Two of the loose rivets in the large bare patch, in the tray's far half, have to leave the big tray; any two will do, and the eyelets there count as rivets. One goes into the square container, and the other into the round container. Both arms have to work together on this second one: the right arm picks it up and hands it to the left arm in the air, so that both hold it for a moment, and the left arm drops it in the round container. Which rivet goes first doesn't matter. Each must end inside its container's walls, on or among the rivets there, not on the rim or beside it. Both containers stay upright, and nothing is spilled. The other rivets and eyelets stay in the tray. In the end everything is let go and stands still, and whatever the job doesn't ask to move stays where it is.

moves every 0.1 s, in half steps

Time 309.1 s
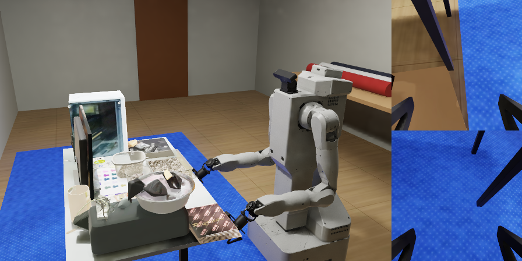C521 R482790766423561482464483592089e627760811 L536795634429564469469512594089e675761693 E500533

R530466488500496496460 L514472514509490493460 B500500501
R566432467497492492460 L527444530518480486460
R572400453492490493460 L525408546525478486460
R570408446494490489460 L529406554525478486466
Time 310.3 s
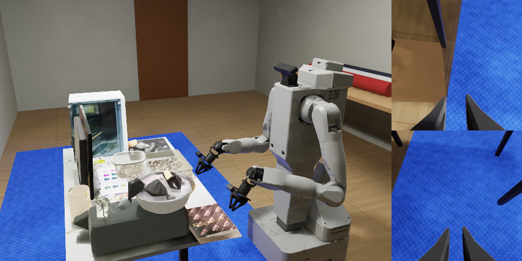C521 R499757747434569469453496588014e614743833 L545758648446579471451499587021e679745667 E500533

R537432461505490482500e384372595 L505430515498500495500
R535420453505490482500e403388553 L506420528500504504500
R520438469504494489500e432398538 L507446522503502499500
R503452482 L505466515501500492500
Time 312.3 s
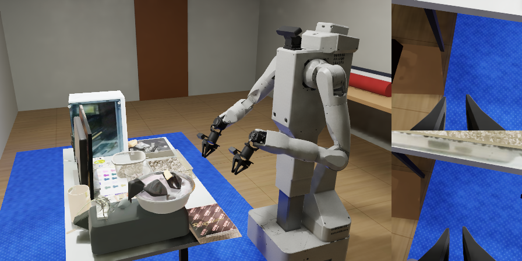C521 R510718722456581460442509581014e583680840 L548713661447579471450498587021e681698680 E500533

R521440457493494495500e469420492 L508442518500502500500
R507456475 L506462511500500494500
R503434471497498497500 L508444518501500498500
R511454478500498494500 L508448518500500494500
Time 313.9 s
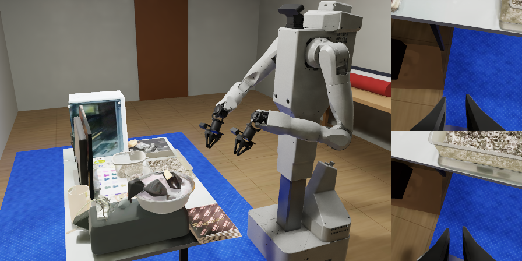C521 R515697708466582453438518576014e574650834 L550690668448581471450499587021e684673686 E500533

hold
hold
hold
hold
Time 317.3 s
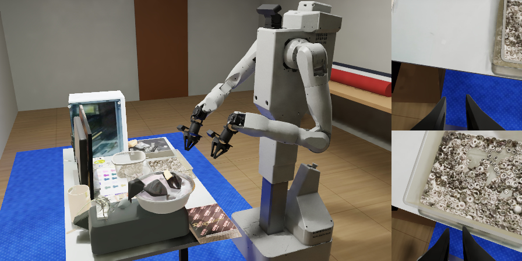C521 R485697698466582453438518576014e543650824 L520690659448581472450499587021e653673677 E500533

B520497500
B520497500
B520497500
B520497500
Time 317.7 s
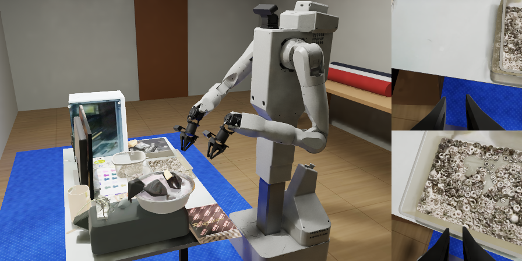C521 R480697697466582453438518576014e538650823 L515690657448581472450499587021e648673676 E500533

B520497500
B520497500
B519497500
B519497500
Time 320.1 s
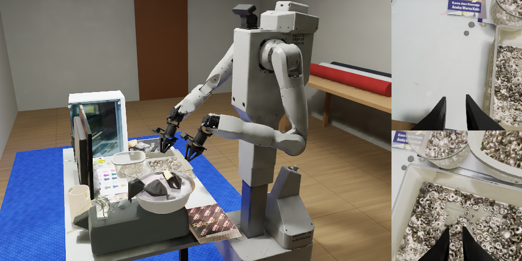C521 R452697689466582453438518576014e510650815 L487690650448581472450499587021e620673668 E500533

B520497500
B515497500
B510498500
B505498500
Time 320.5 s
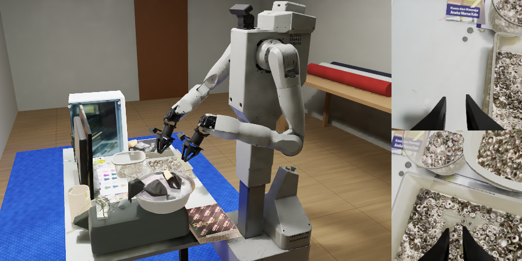C521 R448697688466582453438518576014e507650814 L483690649448581472450499587021e617672666 E500533

hold
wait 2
R508528501500498500500 L499498502500510506500
R514552503500494500500 L499498502498520510500
R519560505503494499500 L505500493494520510500
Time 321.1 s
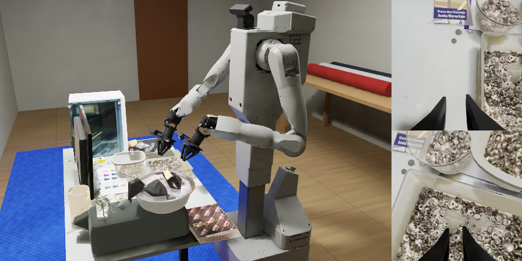C521 R450702687467581451435518574014e506650814 L482690651442578477459496591021e619671660 E500533

R508540512 L508500486494510504500
R501528503e491490501 L505500493497508503500
R498528495e487490495 L500498506500510506500
R490522494 L500498506500512506500e514478441
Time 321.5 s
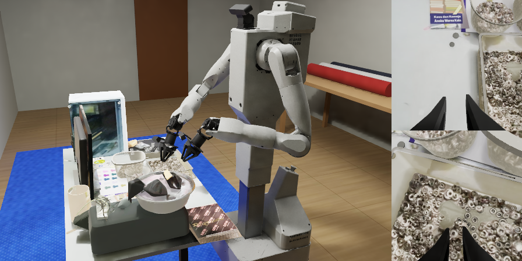C521 R452711688469582453434517574014e506650815 L482691651437575480465496594021e623668651 E500533

R489520496 L503498493499508504500e512476440
R491514495 L502496490497506503500
R497510490497498501500 L496492494498504506500
R499510491 L496492499500506504500
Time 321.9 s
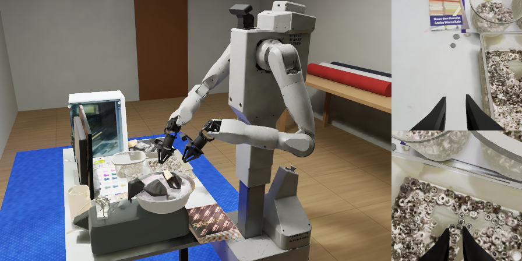C521 R450713688468582453435517574014e506650814 L483691649435574481468496595021e625666644 E500533

R498512495 L499496502499506502500e501482460
R497514497 L499496497499504504500e501478453
R498506493 L496492494
R500500494 L497492492
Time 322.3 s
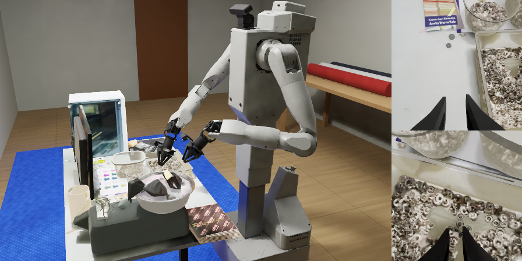C521 R449716688468582452435517574014e506651813 L483691650433573484472495596021e625663637 E500533

R500496496 L499494497
R500496496 L498494499
R499496497 L497494501
L497496501
L499496502
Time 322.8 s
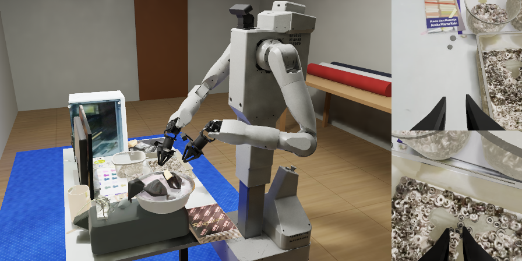C521 R449716687468582452435517574014e506651812 L483691649433573484472496596021e625663637 E500533

hold
hold
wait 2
R499508497
R497516497
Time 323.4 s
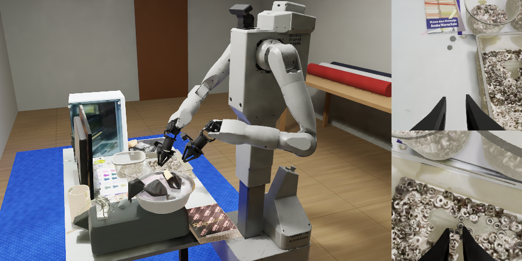C521 R449717687468582452435517574014e506651812 L483691649433573484472496596021e625663637 E500533

R497520497
R497516497
R495512496
R495510496
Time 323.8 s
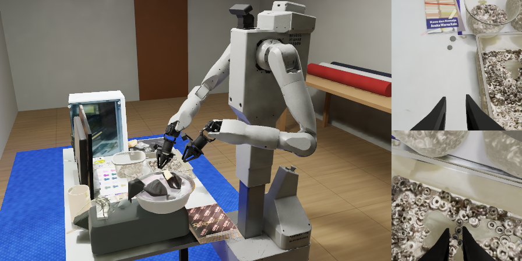C521 R448720687468582452435517574014e506651810 L483691649433573484472496596021e625663637 E500533

R495510496
R497512497
R498508499
R500502500
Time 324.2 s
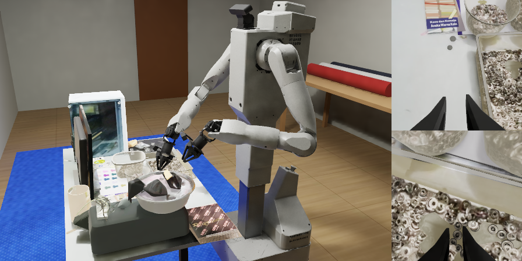C521 R448723686468582452435517574014e506652809 L483691649433572484472496596021e625663637 E500533

hold
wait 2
R499504497
R497508497
R499508497
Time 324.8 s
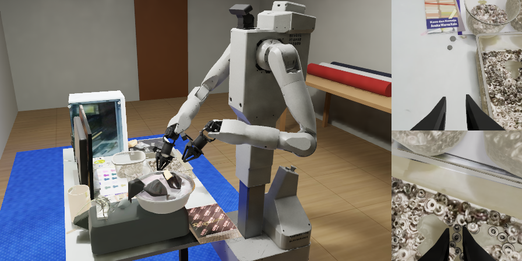C521 R447724686468582452435517574014e506652809 L483691649433572484472496596021e625663637 E500533

R501504498
R500504500
hold
R502504501
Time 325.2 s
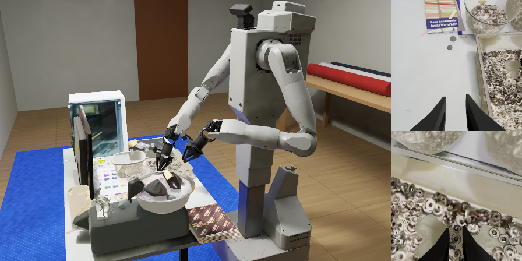C521 R447725686468582452435517574014e506652808 L483691649433572484472496596021e625663637 E500533

hold
R502502501
R504502501
R504504501
R504504501
R503504503
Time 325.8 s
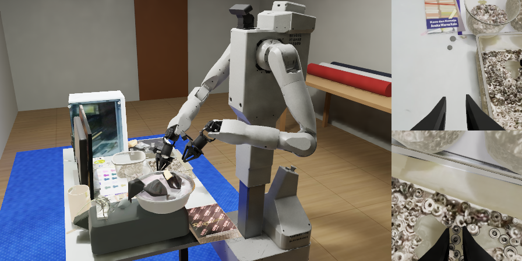C521 R447725686467581452435517574014e506652808 L483691649433572484472496596021e625663637 E500533

R504504501
R502504501
R501504503
R502504501
R503506503
R500500500
hold
hold
hold
R504500501
R504498501
R506496502
R507496503
R503498503
R500498504
R500498504
R500498504
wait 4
R502500501
R500502500
R500502500
R501502498
R503502499
R503502499
R502502501
R502504501
R502504501
R500500500
hold
hold
hold
R500498500
R500496500
R504496501
R506496502
R504496500
R504498500
R504498500
R504498500
R504498500
hold
R504502501
R504502501
R504502501
R504504501
R500500500
R500500500
hold
hold
R500500500500500500493
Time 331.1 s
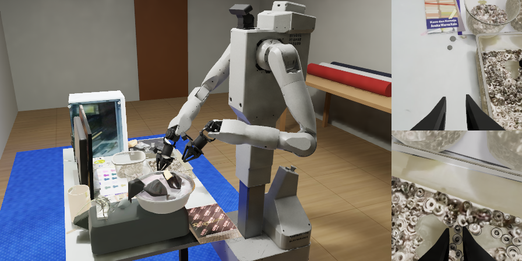C521 R447725686467581452435517574013e506653808 L483691649433572484472495596021e625663637 E500533

R500500500500500500493
hold
hold
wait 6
R499468502 L494502504498512506500
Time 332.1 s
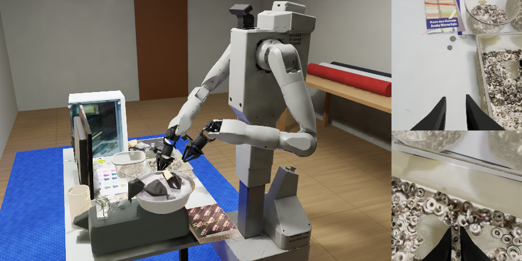C521 R448725686467581451435518574010e506652809 L482690650432572485473495596021e625662636 E500533

R499438502 L487504510498524512500
R497438503 L491506501496520509500
R498436493488500493500 L491506486494520510500e500458429
R493434495479502488500 L482504497494526517500e496456428
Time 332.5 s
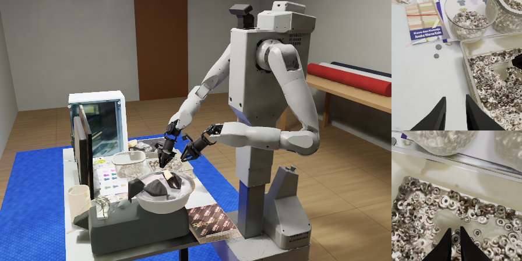C521 R451716685472581448435524572010e506651812 L480691654424565497490493599021e626657627 E500533

R492440499476502484500 L483508504493532519500
R492454505478502485500 L484510492492530516500
R497462503479502483500 L482508497495530518500
R498464499477502482500 L479504498495530518500
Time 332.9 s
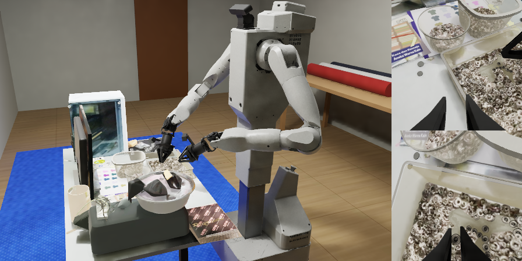C521 R451710685482575437440543568010e506649816 L477693657417554514513496599021e625650616 E500533

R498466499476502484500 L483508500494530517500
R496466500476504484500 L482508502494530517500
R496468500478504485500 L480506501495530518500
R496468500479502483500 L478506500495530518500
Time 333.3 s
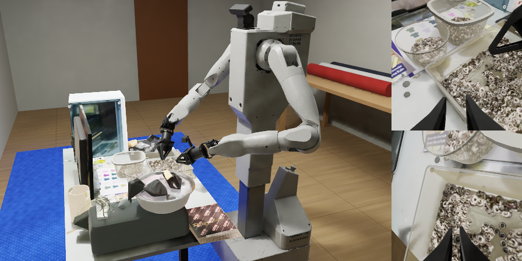C521 R454705685492566425448561560007e508649820 L474695660416544532536501593021e621647611 E500533

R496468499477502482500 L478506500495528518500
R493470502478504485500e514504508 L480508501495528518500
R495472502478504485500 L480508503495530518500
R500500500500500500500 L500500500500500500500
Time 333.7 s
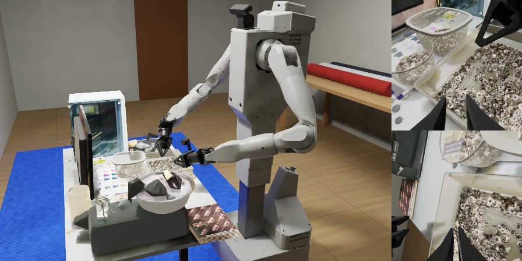C521 R453701685497556417456574551005e510650821 L471697661419537545551508586021e617646610 E500533

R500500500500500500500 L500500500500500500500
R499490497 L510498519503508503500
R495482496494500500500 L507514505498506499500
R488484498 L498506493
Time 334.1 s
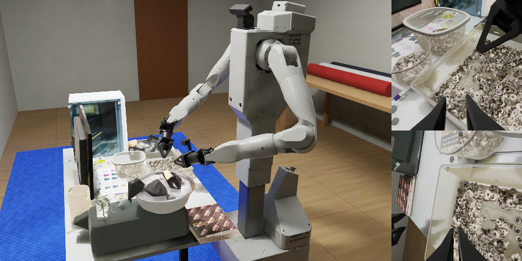C521 R455703686499556417457575551005e511650821 L472697663420536547553507584021e616646610 E500533

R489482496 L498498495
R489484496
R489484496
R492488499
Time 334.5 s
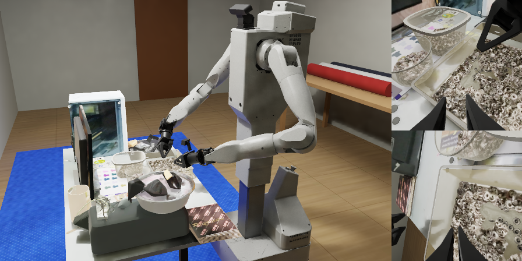C521 R454703686498556417457574551005e511650821 L472698663420536547553507585021e616646610 E500533

R496492499
R498494499
R498496499
R493498506512502509509
R491502512521504517509
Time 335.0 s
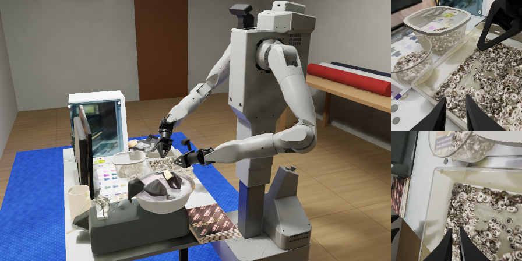C521 R453704687494561421455569556010e511650821 L472698663420536547553507585021e616646610 E500533

R493494508524504522506
R490494509524504522500
R493498512524502520500
R494500510524502520500
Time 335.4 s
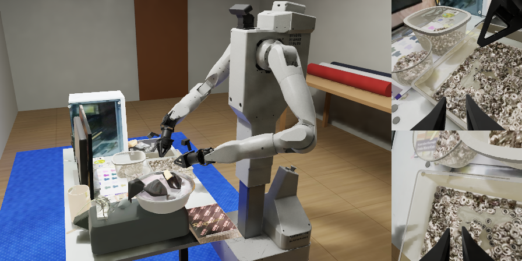C521 R450704689482572433447551568013e510649821 L472698663420536547553507585021e616646610 E500533

R489498511526502523500
R490498509526502523500
R492502505524502522500
R492506505524502520500
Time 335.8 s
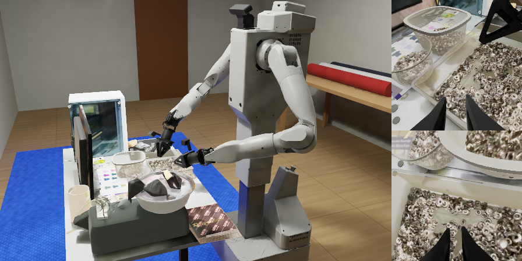C521 R447706694468580449443527578013e508649820 L472698663420536547553507585021e616646610 E500533

R495514496515502512500
R495516490506500507500
R495518490
R493518495504500501500
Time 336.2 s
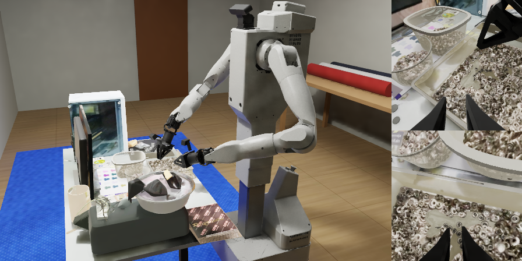C521 R447709692464581453442520579013e508650817 L472698663420536547553507585021e616646610 E500533

R493514495
R494510493501500503500
R496510494501500503500
R498512493501500503500
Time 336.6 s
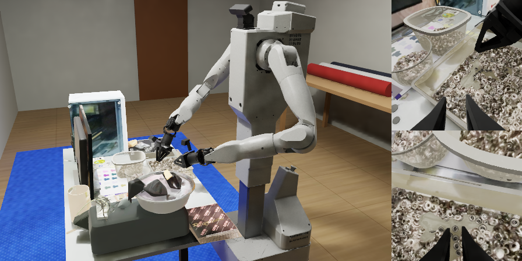C521 R446712692463581455442518579013e508651815 L472698663420536547553507585021e616646610 E500533

R498508493
R500500496
R500496496
R499496497
R499496497
R499496497
R501496498
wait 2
R504508500
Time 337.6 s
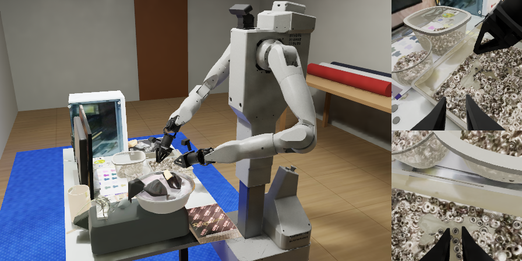C521 R445713691462581454442517579013e508651815 L472698663420536547553507585021e616646610 E500533

R507516498
R509520499
R509516499
R507514498
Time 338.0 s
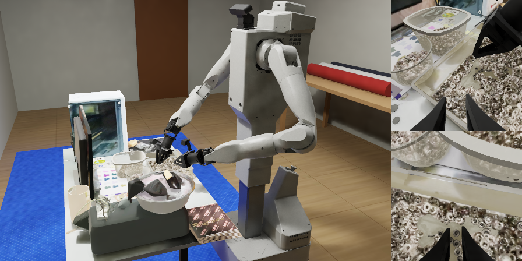C521 R446715691462580454441517579013e508652814 L472698663420536547553507585021e616646610 E500533

R509516499
R511516500
R511516500
R508512501
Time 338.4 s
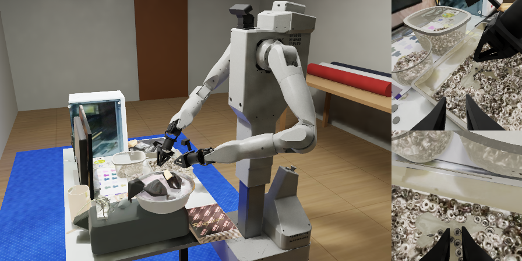C521 R447718690462580454441517579013e509652813 L472698663420536547553507585021e616646610 E500533

R504506501
hold
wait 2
R502506501
R502510501
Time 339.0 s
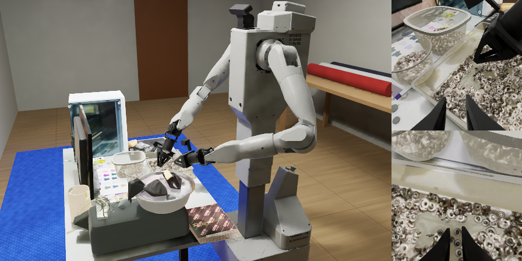C521 R447719690462580454441517579013e509652813 L472698663420536547553507585021e616646610 E500533

R503514499
R503514497
R503514497
R503514499
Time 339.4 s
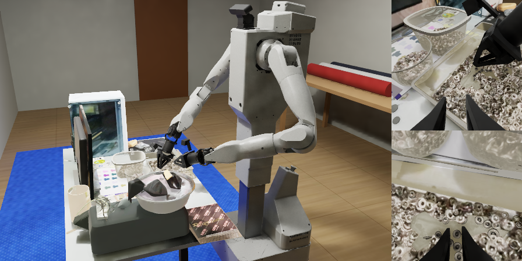C521 R447722690462580454441517579013e509653812 L472698663420536547553507585021e616646610 E500533

R502508501
hold
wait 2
R501504498
R501510496
